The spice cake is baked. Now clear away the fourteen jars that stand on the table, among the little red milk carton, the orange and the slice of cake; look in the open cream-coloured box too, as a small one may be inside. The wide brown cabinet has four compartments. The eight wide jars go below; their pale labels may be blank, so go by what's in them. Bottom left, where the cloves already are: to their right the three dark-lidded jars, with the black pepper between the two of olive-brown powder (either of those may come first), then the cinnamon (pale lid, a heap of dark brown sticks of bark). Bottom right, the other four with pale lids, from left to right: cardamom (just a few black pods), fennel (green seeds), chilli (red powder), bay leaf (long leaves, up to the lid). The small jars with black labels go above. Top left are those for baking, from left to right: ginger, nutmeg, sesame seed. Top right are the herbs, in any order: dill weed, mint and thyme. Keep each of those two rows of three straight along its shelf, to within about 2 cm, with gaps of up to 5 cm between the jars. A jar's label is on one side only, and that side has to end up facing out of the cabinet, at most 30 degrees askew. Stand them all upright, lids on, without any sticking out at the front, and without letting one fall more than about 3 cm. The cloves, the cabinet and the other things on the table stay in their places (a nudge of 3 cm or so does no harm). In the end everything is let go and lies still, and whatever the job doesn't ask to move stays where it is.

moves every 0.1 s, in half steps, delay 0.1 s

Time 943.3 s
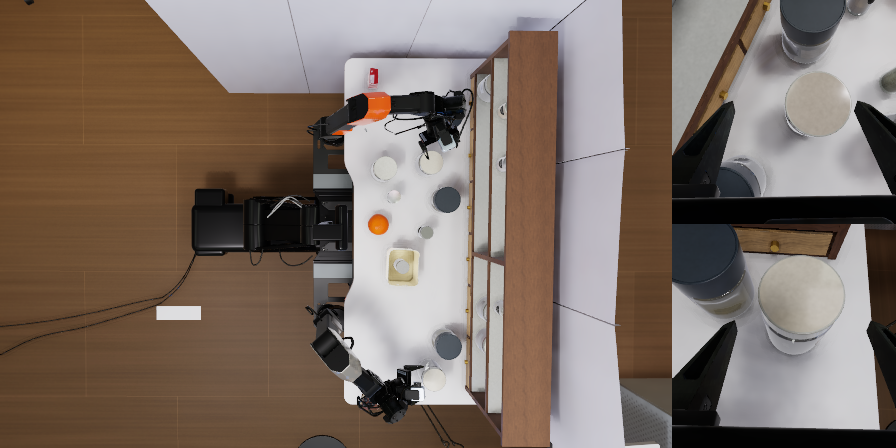C592 R575967111583555504506498400093 L587955295529570435407504462092

R488530484508478476500 L480528506500518506500
R488532484508480480500 L482522504500514506500
R494524488508488488500 L490514502498508506500
R496520490508492490500 L492512502498508504500
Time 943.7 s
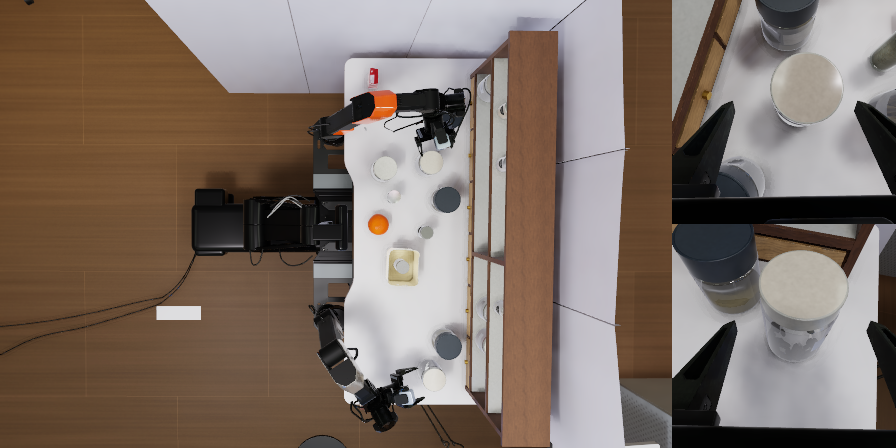C592 R573972108589540520522499402093 L584960296520571432404503474092

R498516494506488486500 L490514502500510502500
R496516494506490490500 L492512502500506504500
R496518494506492490500 L492510500498506504500
R498514496506490488500 L490512500498508504500
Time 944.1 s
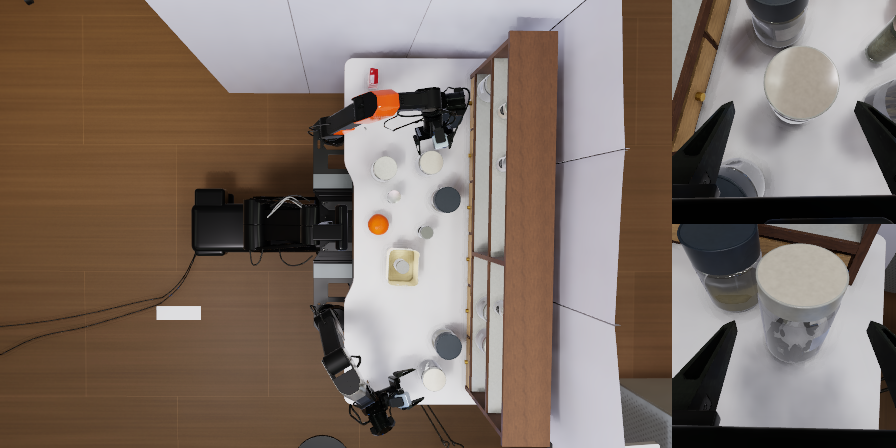C592 R572973107591532526529498404093 L583961297517571432402503479092

R498514496506492492500 L490514502498508504500
R498512496506496494500 L492512502498506504500
R500506498 L496508500
L496504498
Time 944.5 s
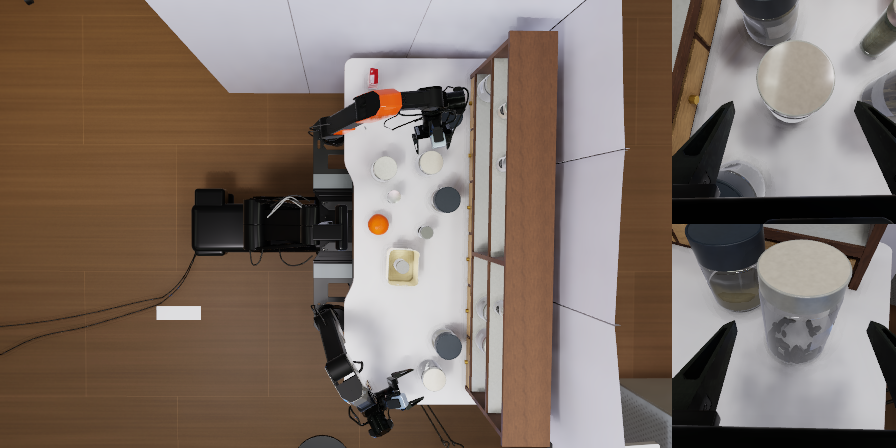C592 R572975107591527531533498405093 L581963297514571431401503483092

L496502498
L498502498
hold
hold
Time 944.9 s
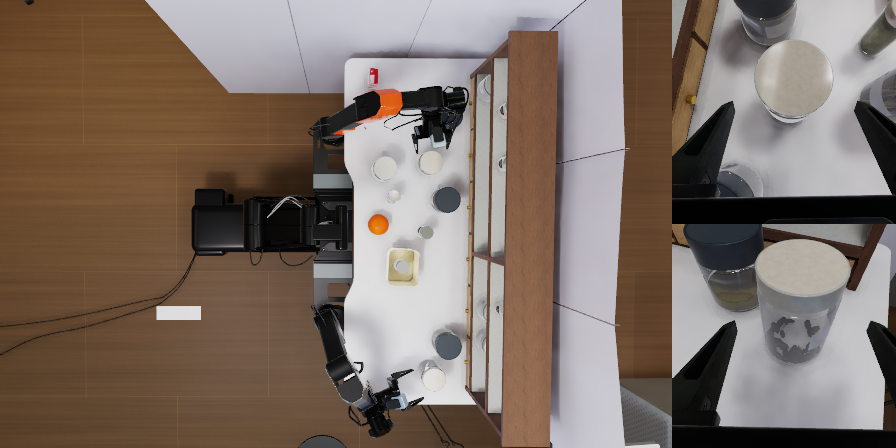C592 R572975107591526531533498406093 L581963297513571430401502483092

hold
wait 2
R504492500498496506500 L502514488
R506484498494492512500 L502528478
R510476496492490514500 L500542466502502502500
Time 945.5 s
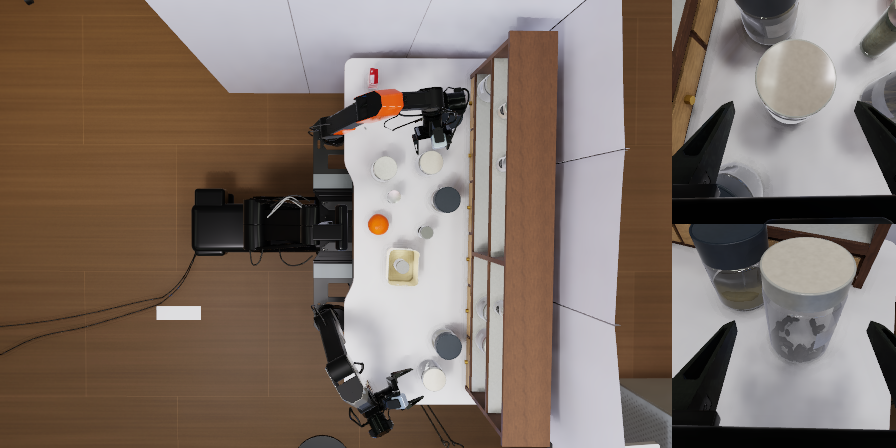C592 R572975107590528533534500406093 L582965296513570430401501483092

R512476496492488514500 L500544462
R514478498492488514500 L502540466
R514480498494490514500 L500534472
R520488502494490514500 L500522482
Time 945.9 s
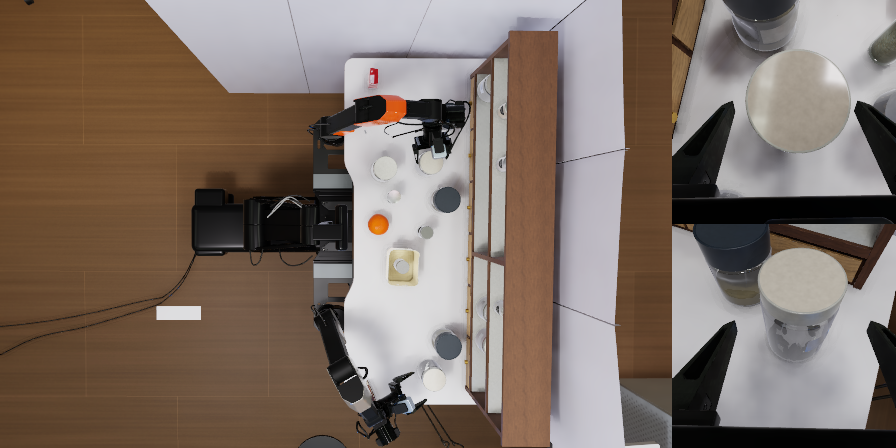C592 R573970106584540538541499409093 L583974289512571430401500483092

R528496506494490514500 L498512488
R540510516492488512500 L500504494500500498494
R548520524494488510500 L498502498500500500494
R544526526496492508500 L500498500500500500473
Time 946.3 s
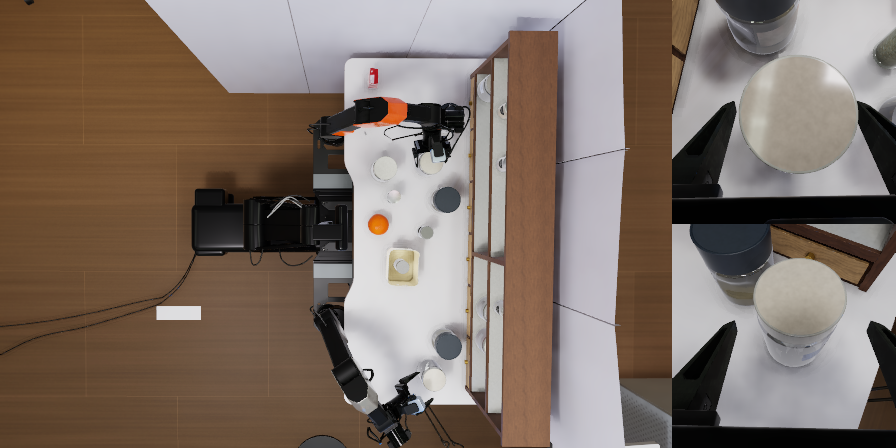C592 R578971107578547540546500411093 L583976287511571430401500484089

R538528522496494504500 L500498500500500500476
R524520516 L500494500500498500486
R514516512 L500486500500498500486
R506508506500500502494 L498474500500500498486
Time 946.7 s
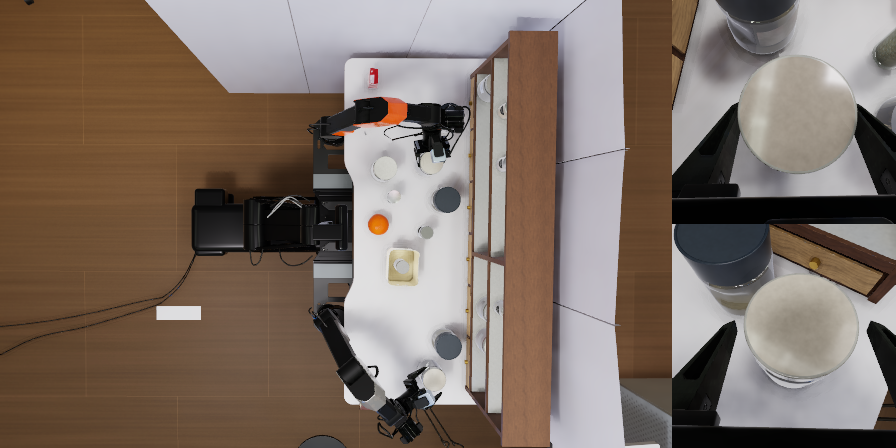C592 R585974110576549542548499412093 L582976287511571430401499483078

R504504504500500502494 L500464500
L502472500
R502502502498498500476 L502478500500494498490
R502500502498498500476 L500480502500490498490
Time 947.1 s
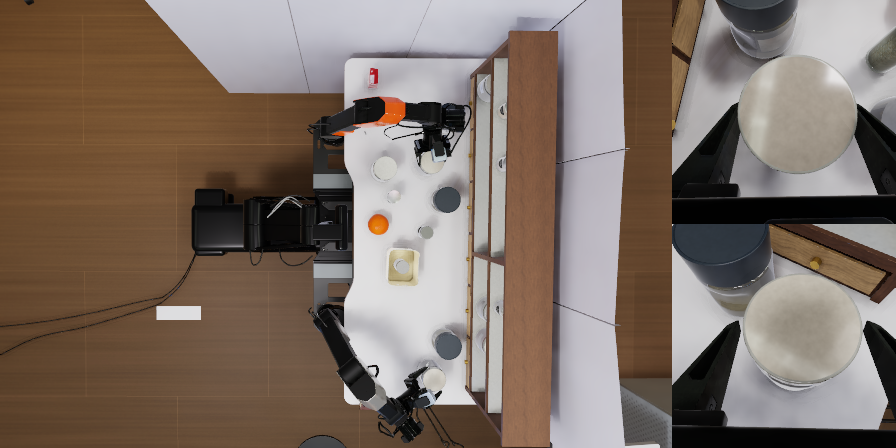C592 R585975111576549542548500412082 L582972287512571431402499482078

R502492502498498500487 L498480502500490496490
R502488502498500500488 L500486502500490496490
R502484502498500500488 L498492502500490498490
R502480502 L500494500500494498490
